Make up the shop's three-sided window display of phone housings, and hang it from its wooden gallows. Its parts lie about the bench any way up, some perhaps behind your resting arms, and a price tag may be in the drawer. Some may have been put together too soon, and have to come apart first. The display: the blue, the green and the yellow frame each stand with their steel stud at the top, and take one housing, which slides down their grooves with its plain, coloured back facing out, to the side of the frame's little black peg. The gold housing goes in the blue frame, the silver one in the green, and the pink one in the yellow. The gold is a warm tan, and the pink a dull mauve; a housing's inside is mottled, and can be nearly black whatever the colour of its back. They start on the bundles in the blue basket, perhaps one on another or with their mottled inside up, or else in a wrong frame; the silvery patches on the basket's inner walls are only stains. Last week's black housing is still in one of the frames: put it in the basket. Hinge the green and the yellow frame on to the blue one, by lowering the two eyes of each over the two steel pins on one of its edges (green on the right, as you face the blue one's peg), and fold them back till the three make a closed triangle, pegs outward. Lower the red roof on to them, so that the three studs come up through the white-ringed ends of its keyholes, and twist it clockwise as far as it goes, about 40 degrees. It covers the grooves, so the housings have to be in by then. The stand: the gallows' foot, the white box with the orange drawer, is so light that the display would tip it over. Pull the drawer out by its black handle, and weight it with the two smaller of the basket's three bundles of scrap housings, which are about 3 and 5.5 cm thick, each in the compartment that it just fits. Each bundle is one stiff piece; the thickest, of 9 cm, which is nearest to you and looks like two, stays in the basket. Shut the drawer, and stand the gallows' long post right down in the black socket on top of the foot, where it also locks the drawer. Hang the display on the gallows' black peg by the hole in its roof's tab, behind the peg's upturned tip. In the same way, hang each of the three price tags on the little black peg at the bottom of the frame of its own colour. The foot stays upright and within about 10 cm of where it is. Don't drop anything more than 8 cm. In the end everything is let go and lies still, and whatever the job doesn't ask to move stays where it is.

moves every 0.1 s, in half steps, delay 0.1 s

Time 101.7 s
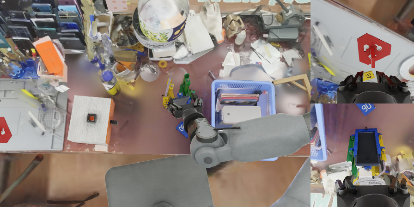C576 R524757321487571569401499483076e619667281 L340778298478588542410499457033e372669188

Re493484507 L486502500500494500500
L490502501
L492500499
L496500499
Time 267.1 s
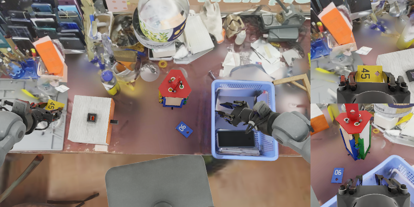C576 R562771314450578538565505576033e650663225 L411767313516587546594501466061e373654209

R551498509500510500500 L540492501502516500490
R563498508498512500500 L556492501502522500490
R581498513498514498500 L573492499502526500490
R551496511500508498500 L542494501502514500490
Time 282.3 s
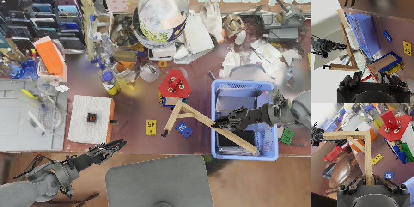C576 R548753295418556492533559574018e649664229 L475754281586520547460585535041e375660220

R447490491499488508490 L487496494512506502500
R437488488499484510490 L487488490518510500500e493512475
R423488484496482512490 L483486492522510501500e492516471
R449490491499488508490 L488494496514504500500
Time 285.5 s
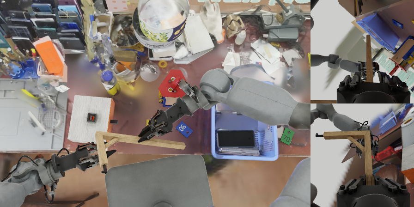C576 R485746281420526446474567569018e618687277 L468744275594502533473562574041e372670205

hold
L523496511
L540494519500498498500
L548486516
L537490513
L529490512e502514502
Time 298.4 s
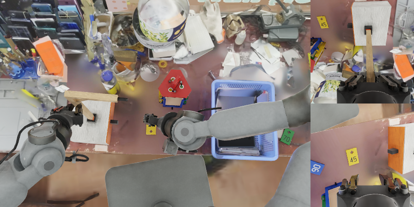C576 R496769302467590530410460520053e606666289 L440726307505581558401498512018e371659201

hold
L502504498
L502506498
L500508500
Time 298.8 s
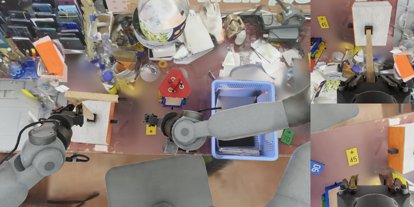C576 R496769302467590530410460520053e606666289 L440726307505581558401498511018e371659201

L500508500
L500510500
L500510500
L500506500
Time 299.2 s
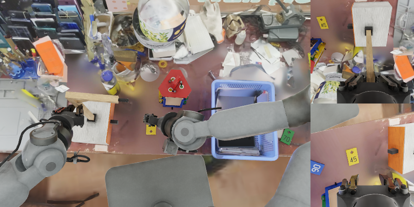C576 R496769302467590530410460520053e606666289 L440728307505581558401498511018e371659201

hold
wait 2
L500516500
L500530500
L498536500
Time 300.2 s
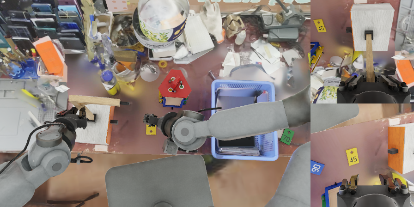C576 R496769302467590530410460520053e606666289 L440737307505581558401498512018e371661203

L496530499
L498524500
L498520500
L498524500
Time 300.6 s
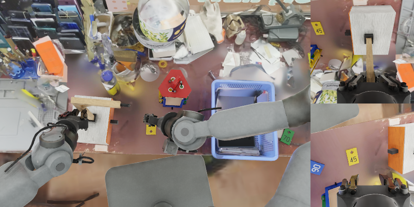C576 R496769302467590530410460520053e606666289 L440743307505581558401498512018e372662204

L498526502
L498522500
L498518500
L498516500
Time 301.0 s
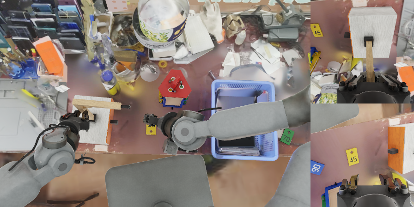C576 R496769302467590530410460520053e606666289 L440747307505581558401498512018e372662205

L498514500
L500512502
L500512502
L498512500
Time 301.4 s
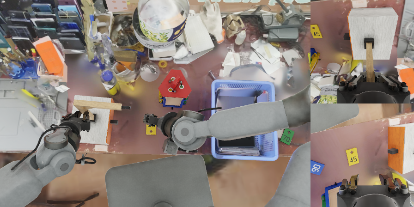C576 R496769302467590530410460520053e606666289 L440750307505581558401498512018e372663206

L498510500
L498506500
hold
hold
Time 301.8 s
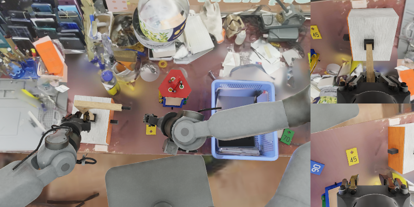C576 R496769302467590530410460520053e605666290 L440751307505581558401498512018e372663207

hold
R500530502504496486500 L498502500500500500524
R500560502506492472500 L498502500500500500524
R495550495501492478500 L498502500500498500519
R493552495501492478500 L498500502500498500505
R498566500504492470500e414532527
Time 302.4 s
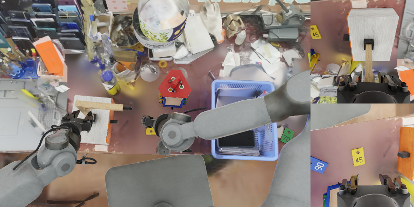C576 R496778302479593531405473516053e594667295 L440752307505581558401498511040e372663207

R493550495503492478500e435534518
R489548491502492482500 L501488492
R496552498503494478500 L500480488
R497552496503494478500 L500476488
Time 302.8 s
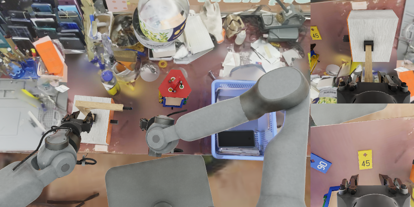C576 R496789303493594533401489511053e581672298 L440752306505582558401498511040e372663206

R494542497502494486500 L499476490
R494534497501496490500e476538497 L499476490
R500530498501498492500e491542495 L501478492
R497526494 L501480494
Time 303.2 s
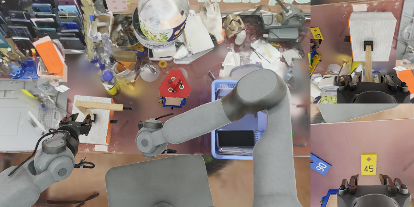C576 R496797303502594535400499508053e572677299 L440748303505582558401498511040e371663202

R499518496 L501482492
R498512500 L499484494
R498510500 L499486494
R498512498e507524495 L499486496
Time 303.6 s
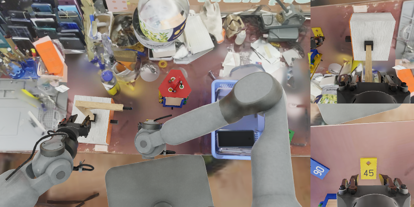C576 R496800302502594534400500508053e571681299 L440746302505582558401498511040e371663200

R498512498e509528493 L501486496
R501512496 L501484496
R502508500 L501486496
R502504500 L500490500
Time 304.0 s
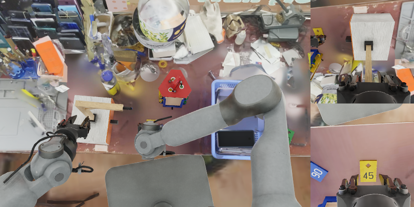C576 R496802302502594534400500507053e572685298 L440744300505582558401498511040e371663198

L500494500
R500500500500500500493 L500496502
R500500500500500500493 L500496502
R500500500500500500486 L498496502
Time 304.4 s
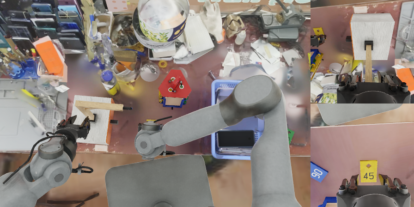C576 R496803302502594534400500507050e572685298 L440743300505582558401498511040e371663197

R500500500500500500486 L498496502
R500500500500500500486 L500496502
R500500500500500500486 L500496502
R500500500500500500493 L500496502
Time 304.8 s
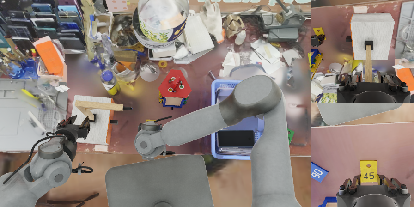C576 R496803302502594534400500507039e572685298 L440743300505582558401498511040e371663197

R500500500500500500493 L500496502
R500500500500500500493 L500496502
L498496502
hold
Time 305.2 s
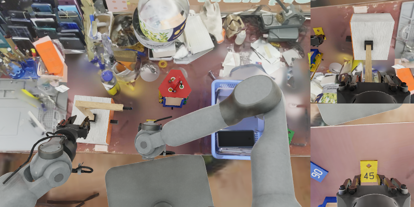C576 R496803302502594534400500507039e572685298 L440743300505581558401498511040e371663197

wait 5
R500486500
R500472500
R500454502
R502444502
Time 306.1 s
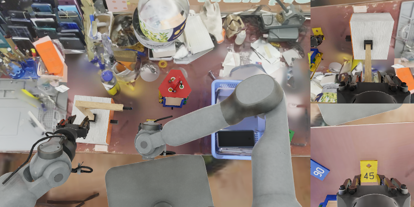C576 R496799302503594534400500508039e574683298 L439743301505581558401498511040e371663197

R506448501491508509490
R510456499481516520490
R521462507479522523490
R528466506477524523490
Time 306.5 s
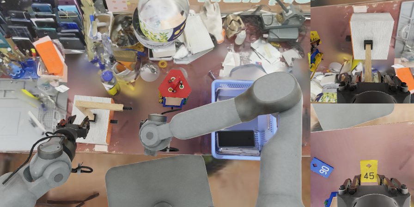C576 R497790301496597525401493514039e584679297 L439743300505581558401498511040e371663197

R526470503479524523490
R528472502479522523490
R529474498477522523490
R530474502477524523490
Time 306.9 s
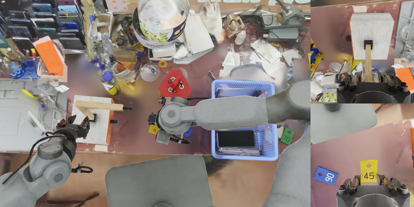C576 R501784300482598510407480531039e602679290 L439743300505581558401498511040e371663197

R526480501481520520490 L526504483498506500493
R524484503486516516490 L552510468496512501493
R520484499486514514490 L568514460494516501494
R516490500491510509490 L546514470494510501500
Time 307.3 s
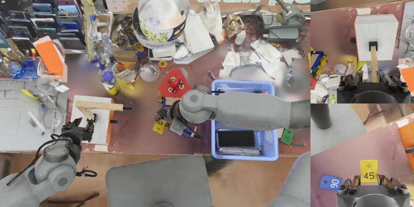C576 R505780300469595500415473545039e615679282 L446743297507582557401498516034e371662200

R514490502491510509490 L547508478496508501500
R512488498486512512490 L563502480494510501500
R520486501486514514490 L576500474494514501500
R516492504491510509490 L548498486498508502500
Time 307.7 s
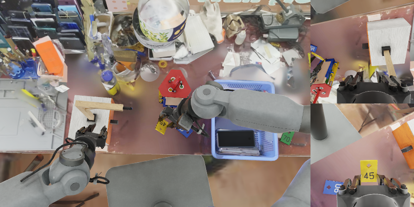C576 R507777299461592494421470554039e621678277 L457744293510584553403497523033e373661210

R518494504491510509490 L549494492496506499500
R514488500488512515490 L563486498496506499500e522504576
R522488501486516514490 L570480501498508502500e529504586
R518494502491510509490 L551488498498506500500
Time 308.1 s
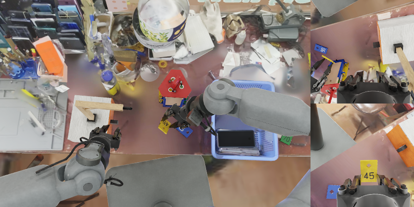C576 R510775298453587490428468562039e627678271 L469742291512585551404497528033e376661224

R518494504491510509490 L550488500498506500500
R516488500486512512490 L558486501496506501500
R522490501486514512490 L570478505498508502500
R516494504491510509490 L545484508
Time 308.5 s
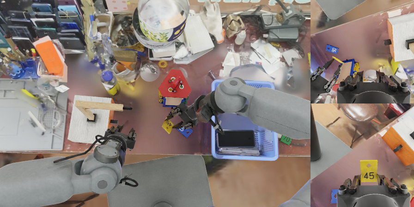C576 R513772298445582486436468570039e631677266 L481739290514587548406497533033e383659238

R516494502491510509490 L547488512498506500500
R516490500488512513490 L558488516496506501500
R524490501484514514490 L568482523498508502500
R518496502489510509490 L542488518
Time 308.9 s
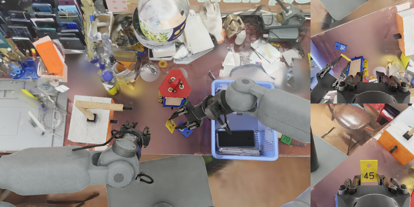C576 R516770298437576484443469577039e635677262 L492736292516588545407497538033e392657251

R518496504491510509490 L532496534498504502500
R514490500488512513490 L538504549496508501500
R524494501486516512490 L542504564498508502500
R518496500491510509490 L525504544
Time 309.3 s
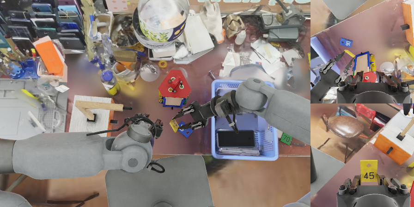C576 R519768298429569483452472583039e638676258 L501735299518589543410497543033e399655259

R518498500491510509490 L524506546498504502500
R516492498486512512490 L531512554496508501500
R524494499484514512490 L531512569496506501500
R518500498489510507490 L520510547
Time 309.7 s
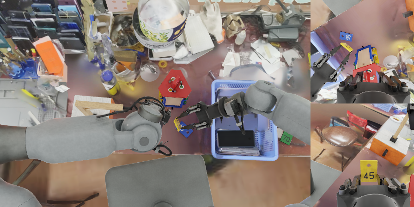C576 R522766298422561483461475589039e640676254 L507736309519590540412497548033e405655264

R519500496489510509490 L522510547496504499500
R517494496486510512490 L531512554494508501500
R527500497486512512490 L531512569496506501500e545484528
R518500498491510509490 L522508549e534476519
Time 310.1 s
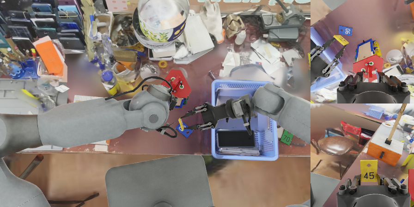C576 R525764297416552484469480593039e641675251 L513738319521591536415499553033e411655268

R521504497489510509490 L514510550499504504500
R519500496487510510490 L523512553498508504500
R523506495487510508490 L523510553496506501500
R517504496491508509490 L518510545e538474515
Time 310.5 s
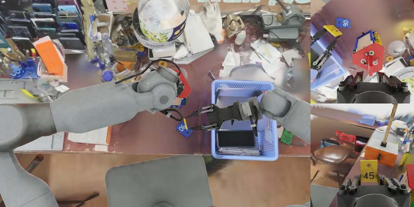C576 R529763297412545486477485596039e642675249 L518740329521592533418498558033e419653272

R512506498493506505490 L512506530e533462510
R517504496489510509490 L500504516
R521500495484512514490 L497504506
R527510493484512512490 Le512472500
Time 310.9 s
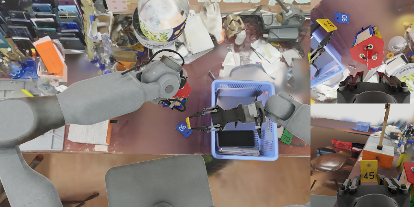C576 R531763297408537489485490598039e643675248 L520740334522592533418499558033e424648274

R517510496491508505490 Le514464500
R513506496491506505490 L496502503
R510500497491506507490 L498504502
R513506496491506507490e501512490
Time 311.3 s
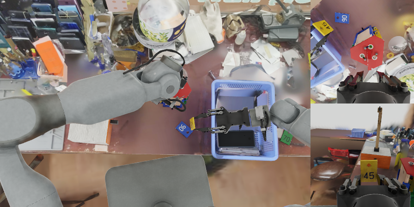C576 R535763297405530492491497600039e643676247 L520740334522592533419499558033e425644274

R511504495493506507490e502512488 Le512476500
R512504498493506507490 Le514470498
R513504496491506507490 L496500503
R508502501496504503490 L498502502
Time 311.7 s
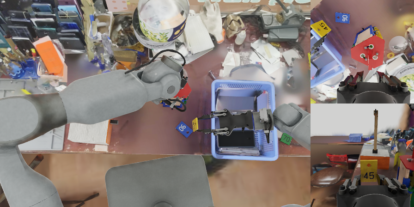C576 R537764296403525495495502600039e643678246 L521740334522592533419499558033e427641273

R502504498
hold
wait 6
L498518500
L496530498
